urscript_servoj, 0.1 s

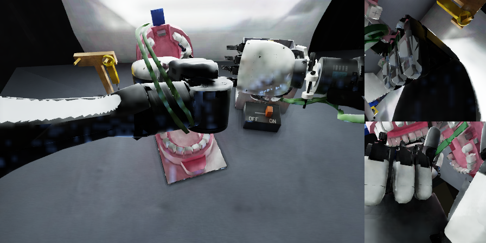R joints -34 -73 90 -55 48 -57, 541 -75 116, 19 34 -92, -21 -90 -37, 54, tips 37 112 71, 39 33 79, 25 72 4, 39 72 -9, 54 69 -26. L joints 18 -95 76 -107 -85 146, 505 81 88, 27 -39 -88, 87 50 5, 14, tips 32 -89 66, 31 -50 67, 17 -69 6, 32 -69 -7, 46 -70 -20. Camera 180 42 485, 59 3 -81, -1 -100 -5
servoj([-0.5989, -1.2764, 1.5628, -0.9606, 0.8318, -1.0019]) # right
rq_move(117) # right
set_thumb([0.037, 0.112, 0.071]) # right
set_index([0.039, 0.033, 0.079]) # right
set_middle([0.025, 0.072, 0.004]) # right
set_ring([0.039, 0.072, -0.009]) # right
set_little([0.054, 0.069, -0.026]) # right
servoj([0.3103, -1.6584, 1.3333, -1.8759, -1.4912, 2.5476]) # left
rq_move(217) # left
set_thumb([0.032, -0.089, 0.066]) # left
set_index([0.031, -0.050, 0.067]) # left
set_middle([0.017, -0.069, 0.006]) # left
set_ring([0.032, -0.069, -0.007]) # left
set_little([0.046, -0.070, -0.020]) # left

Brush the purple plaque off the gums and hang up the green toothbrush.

rq_move(105) # right
set_thumb([0.038, 0.111, 0.071]) # right
set_index([0.039, 0.034, 0.079]) # right
servoj([0.3026, -1.6911, 1.3648, -1.8828, -1.4961, 2.5546]) # left
rq_move(255) # left
set_thumb([0.031, -0.089, 0.067]) # left
